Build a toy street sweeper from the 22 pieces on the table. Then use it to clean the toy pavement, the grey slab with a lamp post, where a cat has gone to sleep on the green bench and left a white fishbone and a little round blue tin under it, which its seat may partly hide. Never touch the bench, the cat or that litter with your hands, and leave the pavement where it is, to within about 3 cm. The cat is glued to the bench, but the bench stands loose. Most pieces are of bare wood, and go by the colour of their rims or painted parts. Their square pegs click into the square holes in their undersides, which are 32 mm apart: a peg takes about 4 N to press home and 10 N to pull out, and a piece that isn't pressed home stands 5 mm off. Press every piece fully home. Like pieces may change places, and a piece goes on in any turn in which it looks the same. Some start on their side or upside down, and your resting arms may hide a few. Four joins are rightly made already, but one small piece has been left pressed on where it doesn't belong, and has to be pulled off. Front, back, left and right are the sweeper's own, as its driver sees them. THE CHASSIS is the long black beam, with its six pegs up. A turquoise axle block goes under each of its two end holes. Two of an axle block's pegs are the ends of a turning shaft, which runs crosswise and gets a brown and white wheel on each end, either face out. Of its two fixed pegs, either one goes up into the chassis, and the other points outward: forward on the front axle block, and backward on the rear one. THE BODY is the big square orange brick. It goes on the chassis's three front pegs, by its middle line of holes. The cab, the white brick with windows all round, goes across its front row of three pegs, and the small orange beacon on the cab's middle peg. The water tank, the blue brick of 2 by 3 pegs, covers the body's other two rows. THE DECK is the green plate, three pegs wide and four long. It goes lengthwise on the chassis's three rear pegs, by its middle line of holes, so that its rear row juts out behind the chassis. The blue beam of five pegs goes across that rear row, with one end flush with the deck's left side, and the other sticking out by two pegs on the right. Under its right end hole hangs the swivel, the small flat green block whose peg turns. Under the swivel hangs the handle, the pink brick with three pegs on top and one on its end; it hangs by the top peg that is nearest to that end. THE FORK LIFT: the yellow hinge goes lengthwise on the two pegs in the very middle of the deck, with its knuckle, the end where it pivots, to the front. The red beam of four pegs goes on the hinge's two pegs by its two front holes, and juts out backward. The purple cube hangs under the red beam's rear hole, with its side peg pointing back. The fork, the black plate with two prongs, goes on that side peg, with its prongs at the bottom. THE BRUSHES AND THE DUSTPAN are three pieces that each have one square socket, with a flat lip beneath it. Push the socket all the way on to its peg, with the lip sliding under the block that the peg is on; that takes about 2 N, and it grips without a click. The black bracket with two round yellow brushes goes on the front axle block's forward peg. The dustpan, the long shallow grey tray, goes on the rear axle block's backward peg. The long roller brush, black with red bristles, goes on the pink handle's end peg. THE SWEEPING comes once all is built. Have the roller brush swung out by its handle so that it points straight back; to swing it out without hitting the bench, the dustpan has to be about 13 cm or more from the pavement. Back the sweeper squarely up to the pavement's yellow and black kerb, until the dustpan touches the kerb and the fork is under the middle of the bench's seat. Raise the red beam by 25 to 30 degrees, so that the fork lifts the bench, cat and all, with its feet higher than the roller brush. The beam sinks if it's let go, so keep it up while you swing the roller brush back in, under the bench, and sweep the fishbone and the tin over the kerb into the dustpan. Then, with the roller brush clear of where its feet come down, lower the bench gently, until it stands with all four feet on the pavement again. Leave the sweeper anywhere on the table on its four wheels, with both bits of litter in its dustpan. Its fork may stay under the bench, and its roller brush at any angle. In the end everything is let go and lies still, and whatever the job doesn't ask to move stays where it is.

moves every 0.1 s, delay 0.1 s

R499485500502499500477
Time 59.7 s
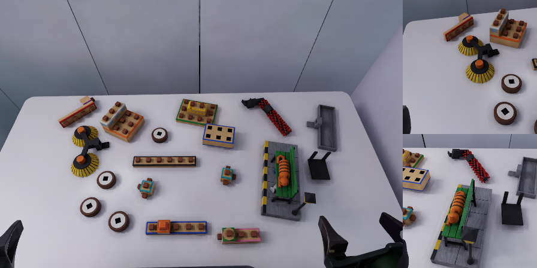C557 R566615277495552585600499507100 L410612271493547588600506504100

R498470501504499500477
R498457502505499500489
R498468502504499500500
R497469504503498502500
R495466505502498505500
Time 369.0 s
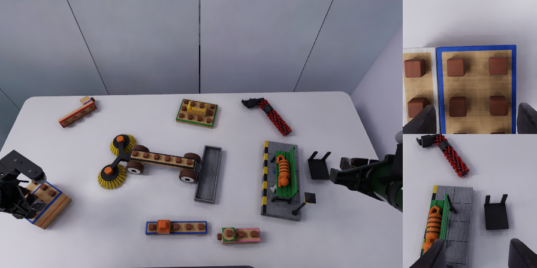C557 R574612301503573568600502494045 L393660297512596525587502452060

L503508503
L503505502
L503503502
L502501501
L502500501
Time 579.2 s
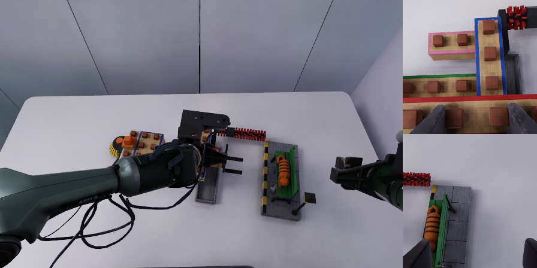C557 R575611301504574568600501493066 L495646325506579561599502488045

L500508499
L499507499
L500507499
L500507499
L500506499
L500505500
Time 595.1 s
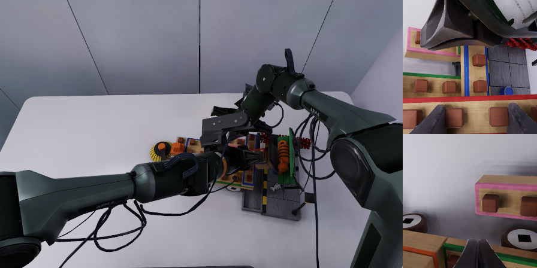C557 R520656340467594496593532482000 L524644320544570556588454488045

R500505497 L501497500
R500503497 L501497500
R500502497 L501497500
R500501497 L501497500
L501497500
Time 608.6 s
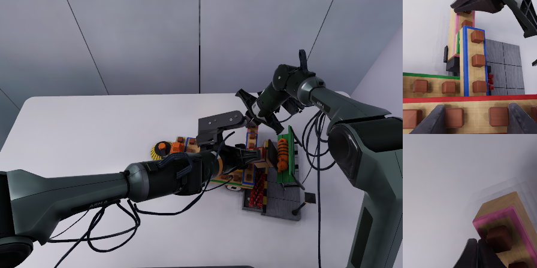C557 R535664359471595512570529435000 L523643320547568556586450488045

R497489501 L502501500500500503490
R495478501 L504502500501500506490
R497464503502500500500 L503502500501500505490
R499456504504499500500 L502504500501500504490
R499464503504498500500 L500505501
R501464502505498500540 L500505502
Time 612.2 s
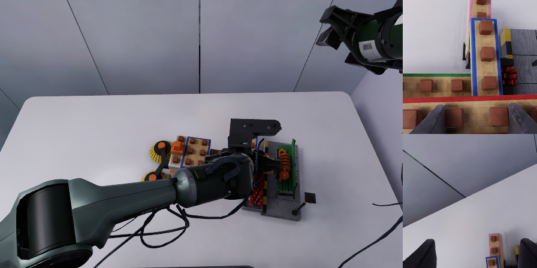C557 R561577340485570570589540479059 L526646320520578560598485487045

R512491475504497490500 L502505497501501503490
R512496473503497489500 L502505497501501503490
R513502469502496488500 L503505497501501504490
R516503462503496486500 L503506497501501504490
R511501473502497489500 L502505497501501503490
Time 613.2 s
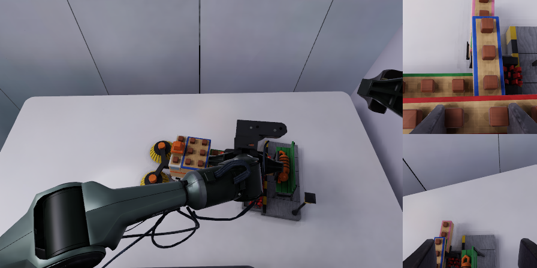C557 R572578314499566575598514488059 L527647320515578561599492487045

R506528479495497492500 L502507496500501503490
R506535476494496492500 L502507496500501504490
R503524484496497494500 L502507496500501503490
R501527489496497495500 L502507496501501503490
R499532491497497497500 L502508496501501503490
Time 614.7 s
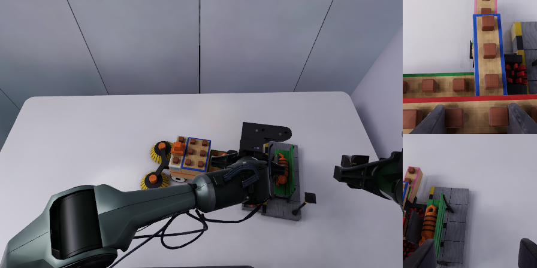C557 R575609301505573568600500492059 L527649320510578561599498486045

R499507503 L500505497
R498504503 L501505497
R497502503 L501507496500500503490
R497500502 L501507496500500504490
R497499502 L501508496500501504490
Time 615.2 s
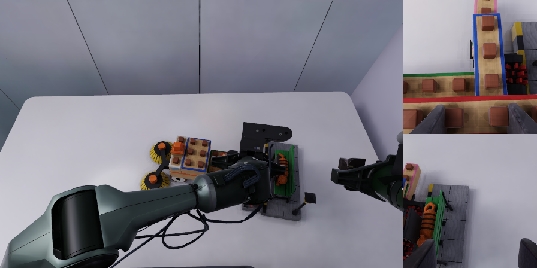C557 R575612301505574567600500492059 L527649320509578562599499487045

R497499502 L501508496499501504490
R497499502 L501508496499501503490
R498499502 L500507496
R498499502 L500507496
L500507496
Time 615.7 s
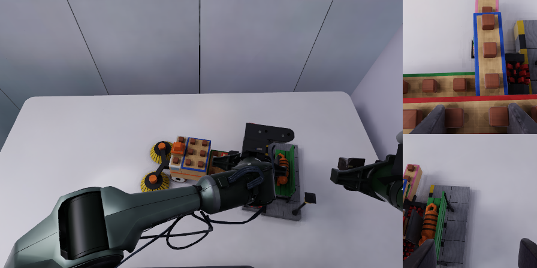C557 R575612301505573568600500493059 L528649320507578562599502486045

L500507496
L500507496
L500507496
L500507496
L500507496
L500507496
L500507496
L500507496
L499508496
L499509496
L498510496
L497511496
L497511496
L497511497
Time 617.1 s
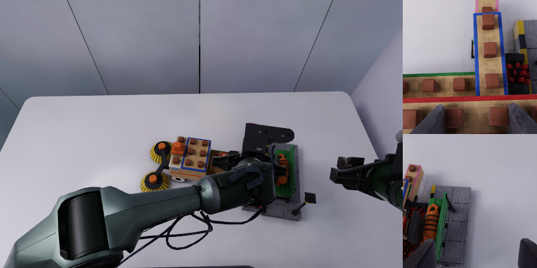C557 R575611301504573568600501493059 L527649320507578562599502486045

L498511497
L498511497
L498511497
L498511497
L498511497
L498511497
L498511497499500502514
L498511497499500502510
L498511497499500502508
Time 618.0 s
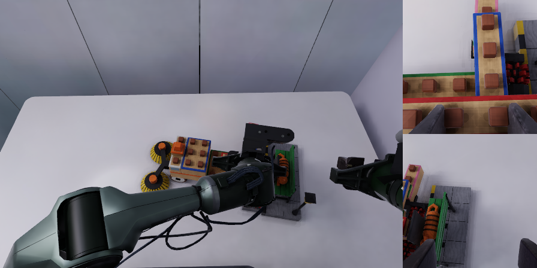C557 R575611301504573568600501493059 L528649320508578562599501486051

L493513498498499503500
L493513498498499503500
L494512498498499502500
L492503492498499502500
L491493485498498502500
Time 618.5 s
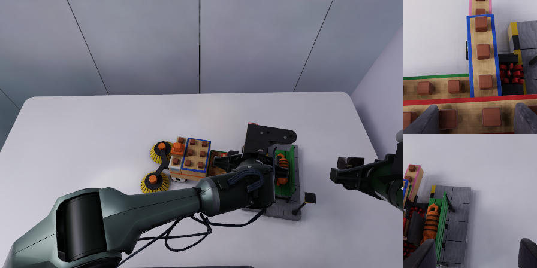C557 R575611301504573568600501493059 L529648319510577563599501484055

L482483488497497502500
L474475493497497503500
L462478505496495504500
L449489518495493507500
L441497525494492509500
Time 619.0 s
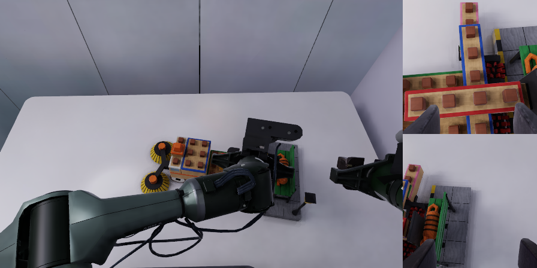C557 R575611301504573568600501493059 L528636315516576563598496480055

L450505522494492509500
L450505520494492508500
L448503517494492507500
L443501519493492507500
L453503516494493506500
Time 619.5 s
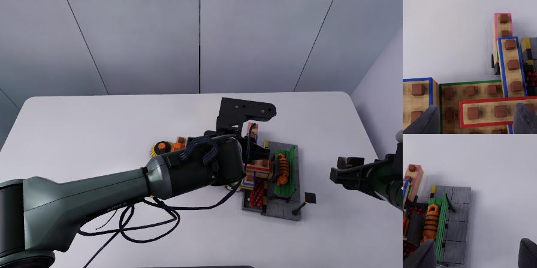C557 R575611301504573568600501493059 L514629321513578561598497483055

L452503514494493506500
L449504512494493506500
L443502513493493506500
L452505511494493506500
L451505509494494506500
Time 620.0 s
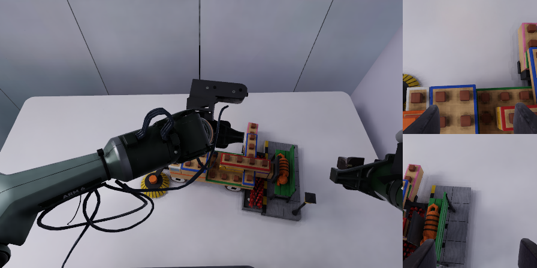C557 R575611301504573568600501493059 L501623326512579561599497485055

L448505507493494506500
L442503506493494506500
L453506505493494505500
L452506503493493505500
L449507500493494505500
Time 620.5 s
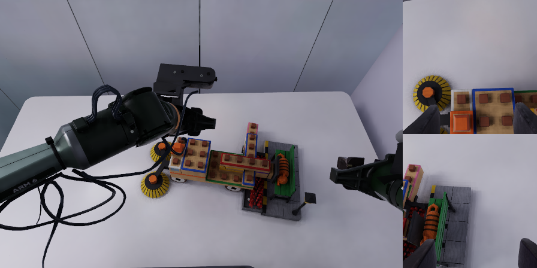C557 R575611301504573568600501493059 L487618329511579560599497486055

L442505499493494504500
L453508499493494504500
L454508497493494504500
L451508494493494504500
L444507492493494504500
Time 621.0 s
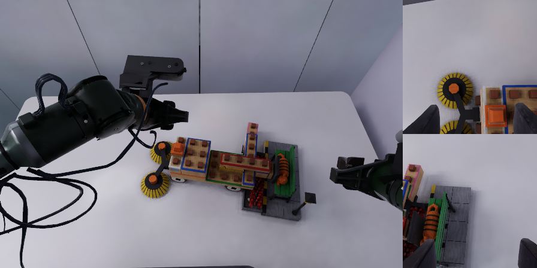C557 R575611301504573568600501493059 L474614329511579560599496488055

L455509494493494504500
L456510491494495503500
L453511488493495503500
L446509485493495503500
L457511488493495503500
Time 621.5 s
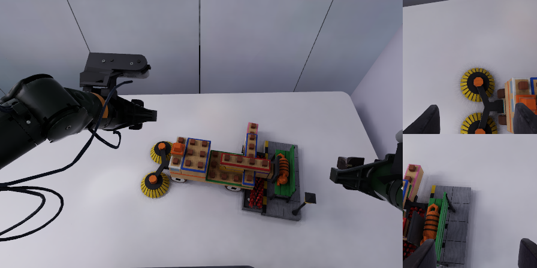C557 R575611301504573568600501493059 L460610326510578561599495489055

L459512485494495503500
L456513481494495502500
L450512478494494502500
L461513483494495502500
L464514480494495502500
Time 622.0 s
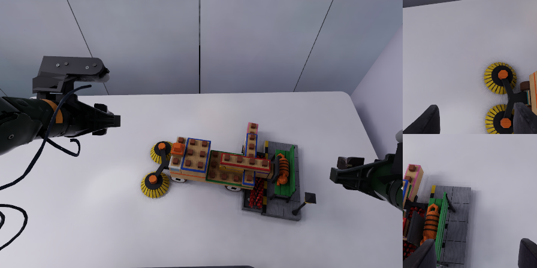C557 R575611301504573568600501493059 L445607322509577564600496491055

L461515476495495502500
L455515471495495501500
L466516477494496501500
L469518475495496501500
L468520470496495501500
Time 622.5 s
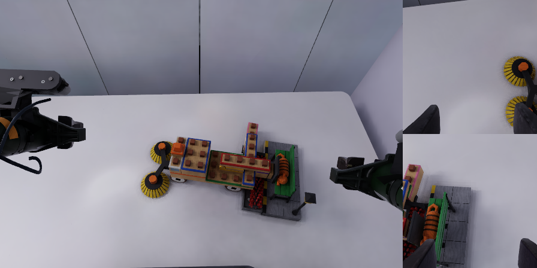C557 R575611301504573568600501493059 L433606315508574567600496493055

L465520467496495501500
L472519473495496501500
L479520476495496501500
L482522477495496501500
L483522477495495501500
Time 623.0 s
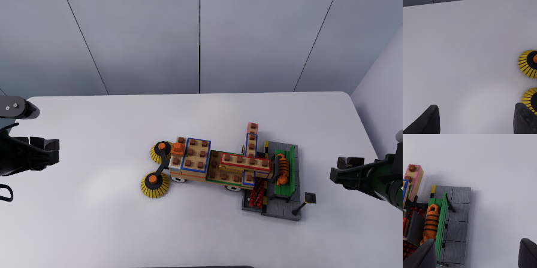C557 R575611301504573568600501493059 L423607306505570571600498495055

L485521479495496501500
L487520482494496500500
L488520484494496500500
L490520486494496500500
L492519486493497500500
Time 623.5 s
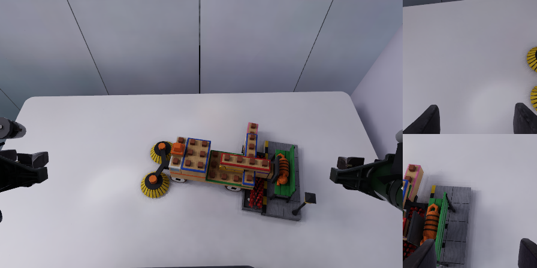C557 R575611301504573568600501493059 L419609300503567574600500496055

L492519487493496499500
L491519486493497499500
L493519488492497499500
L496518491492498499500
L498517492492497498500
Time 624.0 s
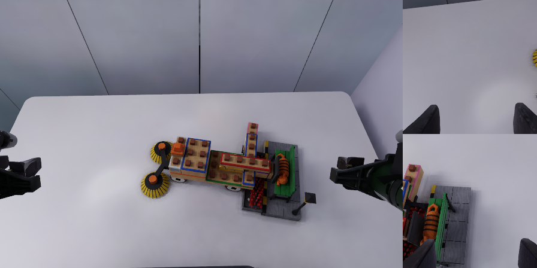C557 R575611301504573568600501493059 L417609298501565576600501497055

L498518493492497498500
L498518493492497498500
L498517493492497499500
L498515494493497499500
L498511495494498499500
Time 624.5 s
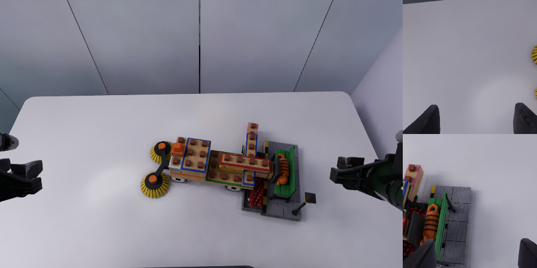C557 R575611301504573568600501493059 L417611297501567574600500498055

L498508497496499500500
L499505499
L500503500
hold
hold
